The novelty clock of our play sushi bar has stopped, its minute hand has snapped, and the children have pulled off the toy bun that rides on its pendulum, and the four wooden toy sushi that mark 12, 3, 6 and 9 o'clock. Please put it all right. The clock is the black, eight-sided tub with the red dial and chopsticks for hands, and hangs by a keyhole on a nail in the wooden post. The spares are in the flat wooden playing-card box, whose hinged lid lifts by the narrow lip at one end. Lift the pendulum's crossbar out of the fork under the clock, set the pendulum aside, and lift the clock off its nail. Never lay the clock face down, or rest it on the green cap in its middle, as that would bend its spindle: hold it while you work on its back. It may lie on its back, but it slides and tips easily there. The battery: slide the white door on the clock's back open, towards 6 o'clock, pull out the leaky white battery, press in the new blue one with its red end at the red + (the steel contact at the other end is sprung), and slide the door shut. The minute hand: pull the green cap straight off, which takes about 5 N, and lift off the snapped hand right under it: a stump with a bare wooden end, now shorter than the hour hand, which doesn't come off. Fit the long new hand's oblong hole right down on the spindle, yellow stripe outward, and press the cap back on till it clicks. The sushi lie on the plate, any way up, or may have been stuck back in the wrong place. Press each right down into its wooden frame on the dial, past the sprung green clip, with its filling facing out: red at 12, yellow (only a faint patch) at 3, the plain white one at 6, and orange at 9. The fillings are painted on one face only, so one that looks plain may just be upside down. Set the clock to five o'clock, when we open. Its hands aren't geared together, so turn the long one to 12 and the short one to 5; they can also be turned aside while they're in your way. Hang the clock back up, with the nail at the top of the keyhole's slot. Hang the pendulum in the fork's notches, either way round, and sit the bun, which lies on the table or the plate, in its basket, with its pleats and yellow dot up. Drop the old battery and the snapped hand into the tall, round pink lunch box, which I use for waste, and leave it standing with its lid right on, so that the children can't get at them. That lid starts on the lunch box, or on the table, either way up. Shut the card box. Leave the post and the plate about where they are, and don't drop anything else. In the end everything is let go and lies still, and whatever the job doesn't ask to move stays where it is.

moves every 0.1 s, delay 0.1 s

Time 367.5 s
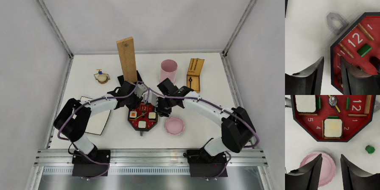C560 R515718343449586505509500600031 L483733365544582537564501423029

L498507498
L497507497
L497507497
L497507497
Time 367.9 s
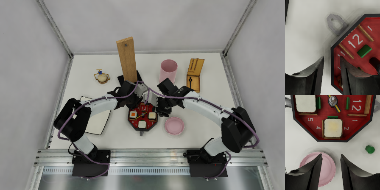C560 R515718343449586505509500600031 L483733366544582537564501423029

L497508497
L497507497
L497507497
L497507497
L497507497
L497507497
L497507497
L499504499
hold
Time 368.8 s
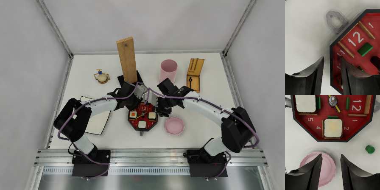C560 R515718343449586505509500600031 L482735364544582537564500423029

hold
hold
L500500500500500500471
L500500500500500500471
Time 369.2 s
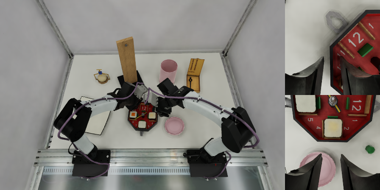C560 R515718343449586505509500600031 L483735365544582537564501423024

L500501500500500500482
hold
L498501500
L498501500
L498501500
hold
hold
L498501500
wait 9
R499502500
R497505500
R497505500
R497505500
R497505500
R497505500
R498505500
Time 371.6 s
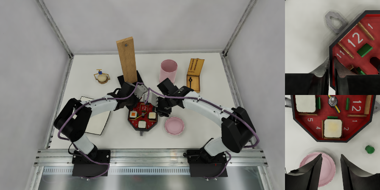C560 R515718344449586505509499600031 L483735365545581537564500423005

R499505500
R499505500
R499504500
R500503500
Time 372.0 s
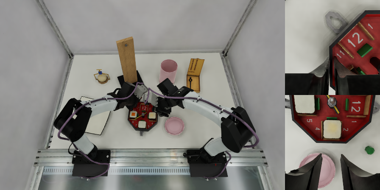C560 R515718344449586505509499600031 L483735365545581537564500423005

R500503500
R500503499
R500503499
R500503499
R500503499
R500503499
R500503499
R500502499
hold
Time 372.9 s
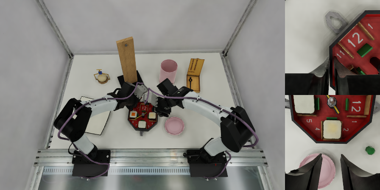C560 R515719344449586505510500600031 L483735365545581537564500423005

hold
R494506501500500499484
R489511501500501499484
R488512502501501499488
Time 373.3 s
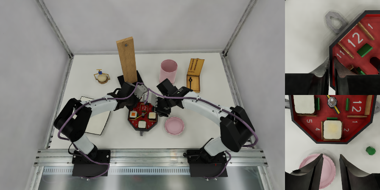C560 R514720344449586505510500600022 L483735365545581537564500423005

R489511503
R491508505
R492507506
R492507505
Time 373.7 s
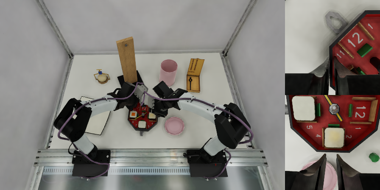C560 R511724344449586504510501600016 L483735365545581537564500423005

R495505504
R495504504
R496505504
R496507503
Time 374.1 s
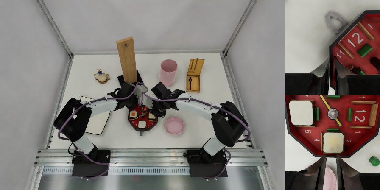C560 R509726344449586505510500599016 L483735365545581537564500423005

R497506502
R498503502
R499500503
R499499503
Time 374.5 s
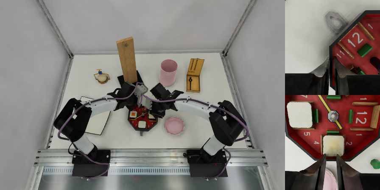C560 R508727344449586505510501599016 L483735365545581537564500423005

R500499503
R500500503
R500500502
R500500502
R500499502
R500500502
R500500502
R500500502
R500500502
R500499502
R500502501
R499504501
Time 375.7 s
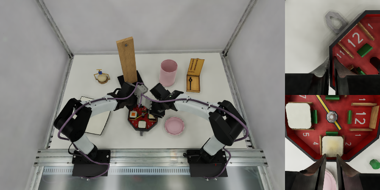C560 R508728344450586505510500599016 L483735365545581537564500423005

R499507500
R499509500
R500508499
R500507500
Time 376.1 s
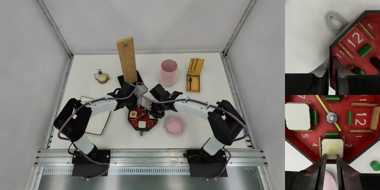C560 R508729344449586506510499599016 L483735365545581537564500423005

R501506499
R503507499
R504508498
R504509498
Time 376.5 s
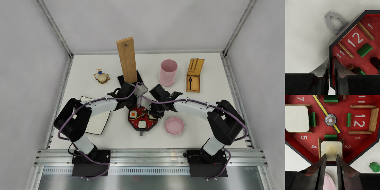C560 R507729345448585507511498599016 L483735365545581537564500423005

R505510497
R506511497498500497500
R507512496498500497500
R507513496497500497500
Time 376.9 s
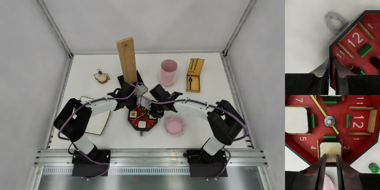C560 R507729345448585508511498599016 L483735365545581537564500423005

R507513496497500497500
R507513496497500497500
R507513496497500497500
R507513495497500497500
R507512496497500497500
R507513496497500497500
R507512496497500497500
R507513496497500497500
R507513495497500497500
R507512496497500497500
R507512496497500497500
R507513495497500497500
R507513496497500497500
R507512496497500497535
R508511496497500497535
R503499501501500499526
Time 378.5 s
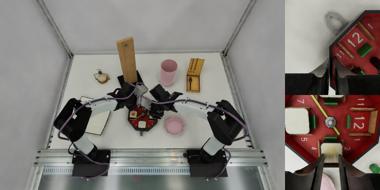C560 R506730345447585507511498599049 L483735365545581537564500423005

R499484507504500502500
R497479509505500503500
R497480508505499503500
R498481507504499503500
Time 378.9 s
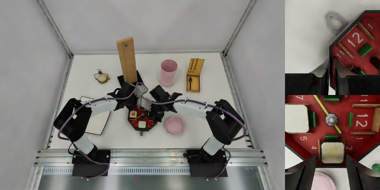C560 R507731345448585507511499599051 L483735365545581537564500423005

R499483506503500502500
R500484505503500502500
R500484505503500501500
R503476505503499501500
R506468504
R510462502502501501500
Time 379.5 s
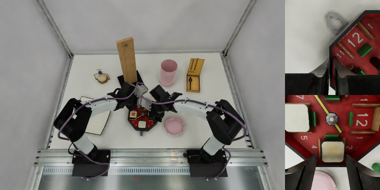C560 R508730344449586506511500599051 L483735365545581537564500423005

R513459498501502500500
R510463494500512500500
R506468491499522500500
R499476488499532499500
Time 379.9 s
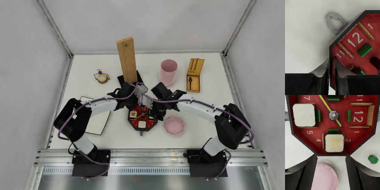C560 R510721343449586510517499598051 L483735365545581537564500423005

R492482484499537499500
R489486483499540499500
R489488486500543500500
R489487490501545501500
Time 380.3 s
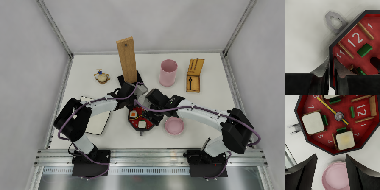C560 R505719335457587522545500589051 L483735365545581537564500423005

R487486491503546502500
R485485493503547502500
R485488493503547502500
R487492494503547501500
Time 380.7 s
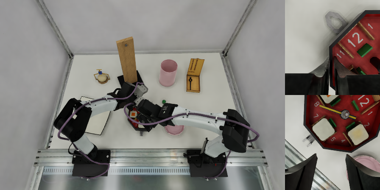C560 R498717329467587537574500567051 L483735365545581537564500423005

R490494494503547500500
R491495495504547500500
R492496497505546500500
R496499500505546499500
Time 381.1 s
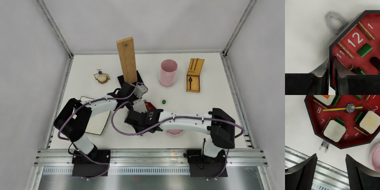C560 R491718324483587546594501534051 L483735365545581537564500423005

R499501503505545498500
R504507511505537498500
R510512518505528498500
R513507517505517497500
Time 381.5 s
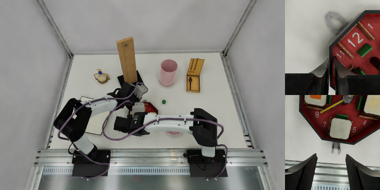C560 R487723323500587549600500499051 L483735365545581537564500423005

R512500515505510497500
R512497514505506497500
R513496513505504496500
R513496513505503495500
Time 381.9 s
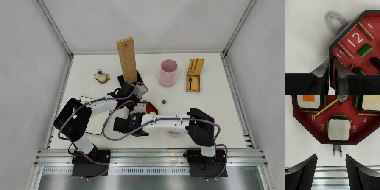C560 R487724323501587549600502493051 L483735365545581537564500423005

R513496512505503495500
R513496512505503495500
R513496512505503495500
R513496512505502495500
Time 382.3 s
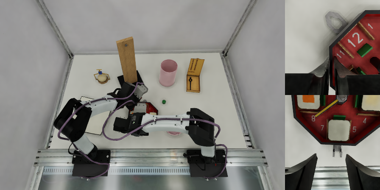C560 R487724324502587549600502493051 L483735365545581537563500423005

R513496512504502495500
R513496512504502495500
R513496511504502495500
R513496511504502495500
R513496511504502495500
R513496511504502495500
R513496511504502495500
R512496510504502495500
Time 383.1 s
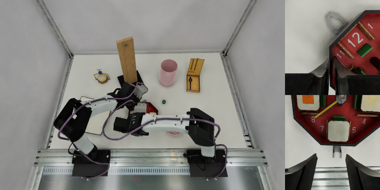C560 R488724325503586550600502492051 L483735365545581537563500423005

R509497507503501496500
R505497504502500498500
R502498502
R501498501
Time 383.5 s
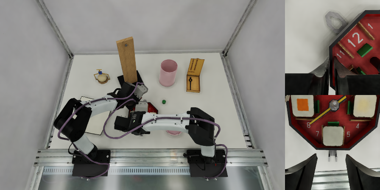C560 R490724326506585552600499491051 L483735365545581537563500423005

R501498501
R502498501
R502498501
R502498501
R502498501
R502498501
R502498501
R501498500
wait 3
R501503503
R502507506499500501500
R502510508
R500510509
